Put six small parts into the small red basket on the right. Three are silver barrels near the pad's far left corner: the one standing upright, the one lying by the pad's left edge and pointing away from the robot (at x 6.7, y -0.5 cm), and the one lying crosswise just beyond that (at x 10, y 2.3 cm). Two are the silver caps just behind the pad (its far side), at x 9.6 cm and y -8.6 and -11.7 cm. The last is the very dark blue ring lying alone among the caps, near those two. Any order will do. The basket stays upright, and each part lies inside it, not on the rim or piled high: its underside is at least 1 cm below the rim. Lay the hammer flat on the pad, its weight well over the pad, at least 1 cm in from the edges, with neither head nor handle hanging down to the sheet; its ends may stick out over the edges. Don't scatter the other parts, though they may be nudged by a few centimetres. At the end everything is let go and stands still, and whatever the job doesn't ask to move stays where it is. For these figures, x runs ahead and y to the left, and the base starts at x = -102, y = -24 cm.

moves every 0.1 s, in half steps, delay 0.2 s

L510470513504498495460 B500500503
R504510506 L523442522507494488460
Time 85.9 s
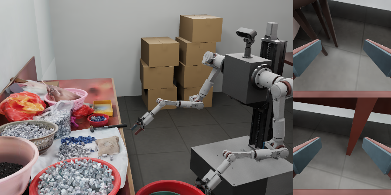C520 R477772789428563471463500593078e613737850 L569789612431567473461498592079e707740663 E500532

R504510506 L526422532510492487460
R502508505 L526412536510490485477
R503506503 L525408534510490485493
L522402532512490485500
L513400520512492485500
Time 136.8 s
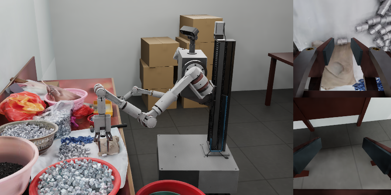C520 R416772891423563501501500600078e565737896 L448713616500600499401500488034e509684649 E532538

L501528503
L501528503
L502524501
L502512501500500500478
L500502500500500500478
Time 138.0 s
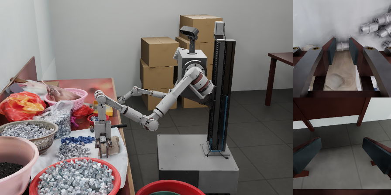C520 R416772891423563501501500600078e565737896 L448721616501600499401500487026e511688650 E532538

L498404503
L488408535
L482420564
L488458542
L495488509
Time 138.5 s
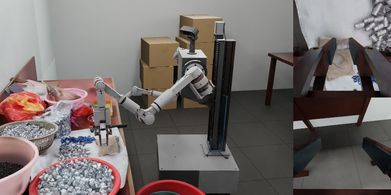C520 R416772891423563500501500600078e565737896 L448701620501600499401501487026e505678649 E532538

hold
hold
hold
L488502516499508502490e499504506
L454504563494528506490e490510524
L419510628489554510490e481516547
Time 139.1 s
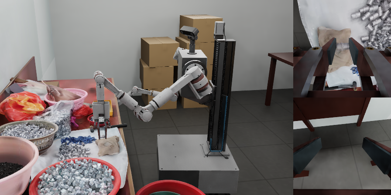C520 R416772891423563501501500600078e565737896 L446697625500600499401500489026e502676653 E532538

L403516696490576513490e475522567
L409520749492590514490e474524580
L434522789493596515490e476522588
L470526802497596512490e479522591
L507524777499586509490e486518583
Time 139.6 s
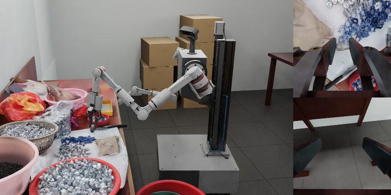C520 R415772890423563500500500600078e564737896 L425701672486599496414490550026e498680667 E532538

L529518718500566507490e492514566
L528512633500540504490e496508540
L513506551500516500490e498504515
L502502508
hold
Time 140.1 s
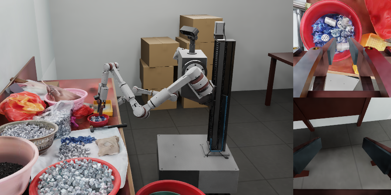C520 R416772891423563500501500600078e565737896 L427705729480598507460485590026e494684684 E532538

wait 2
L500510500
L499522497
L500530496
L500530496
L500528496
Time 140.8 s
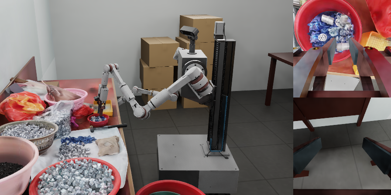C520 R416772891423563501501500600078e565737896 L427708729480598508461485591026e495685684 E532538

L501520498
L501508498500500500514
L500502500500500500510
L500500500500500500508
hold
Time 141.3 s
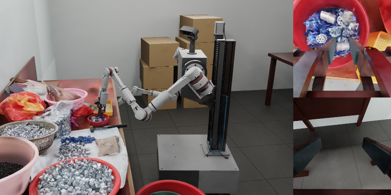C520 R416772891423563501501500600078e565737896 L427713728481598508460485591031e497688683 E532538

hold
hold
L500470500
L500442500
L505424484
L511418467
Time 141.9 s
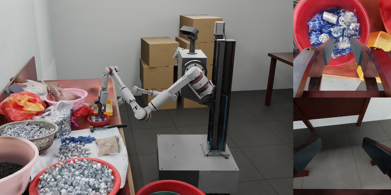C520 R416772891423563501501500600078e565737896 L427710728481598507460486591035e496687683 E532538

L505452480
L499486494
hold
hold
L501506487498502499500e502504497
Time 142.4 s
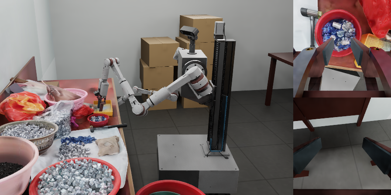C520 R416772891423563501501500600078e565737896 L428697724480598507460485591035e493680682 E532538

L505522454494508491500e505506491
L511538420488514481500e506508487
L517544407489516477500e507506485
L521540417493516477500e508508484
L516526447498510485500e505504489
L505510480499502494500e502502497
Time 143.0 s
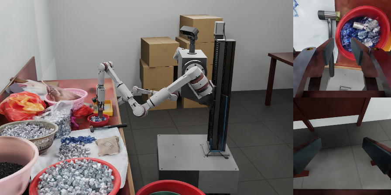C520 R416772891423563501501500600078e565737896 L431704708494600501471497596035e494681680 E532538

L500502496
hold
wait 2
L511502502500500500492
L523504505500500500492
L526506507500500500495
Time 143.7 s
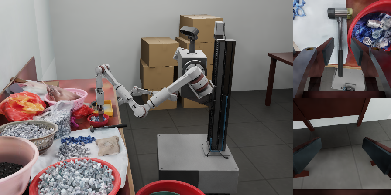C520 R416772891423563501501500600078e565737896 L433707702499600500473500596034e495682679 E532538

L526506507
L526504507
L527504505
L526506504
L525506506500498500500
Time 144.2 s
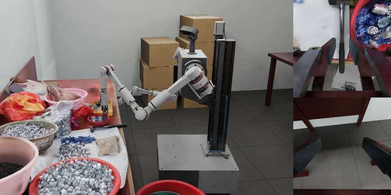C520 R416772891423563501501500600078e565737896 L440708703499600500473500596028e497687679 E532538

L516504505
L503514502
L500524500
L501528498
L501528498
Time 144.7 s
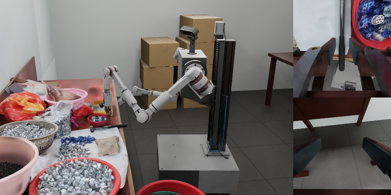C520 R416772891423563501501500600078e565737896 L444710705499600500473500596028e499691680 E532538

L502528501
L502530501
L501530498
L501528498
L500518500
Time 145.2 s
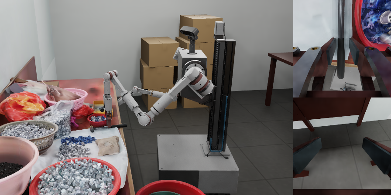C520 R416772891423563501501500600078e565737896 L444718705499600500472500596028e502695679 E532538

L500506500500500500478
L500500500500500500478
L500500500500500500487
L500500500500500500490
L500500500500500500490
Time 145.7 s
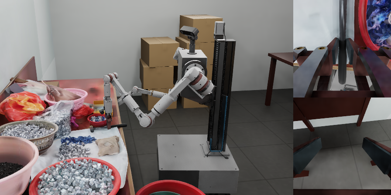C520 R416772891423563501501500600078e565737896 L444721705499600500472500596017e503697678 E532538

L500500500500500500490
L497486489
L494470480
L495444485
L498424492
L500426465
L505436435
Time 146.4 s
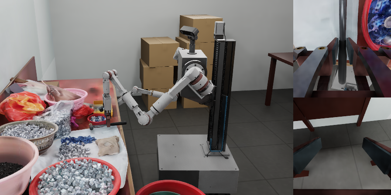C520 R416772891423563501501500600078e565737896 L444713701500600499472501596017e501693677 E532538

L501466456
L499490490
hold
hold
hold
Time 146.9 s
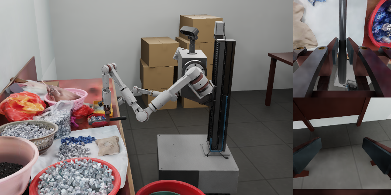C520 R416772891423563501501500600078e565737896 L444703692500600499472500596017e498686673 E532538

L496498495500494500490e500500500
L489496479501476503490e499500502
L483494459501452505490e501502503
L480492441501432505490e501502505
L481494427502420504490e500502507
L487498417505410503490e500502507
L497502414505404503490e502504508
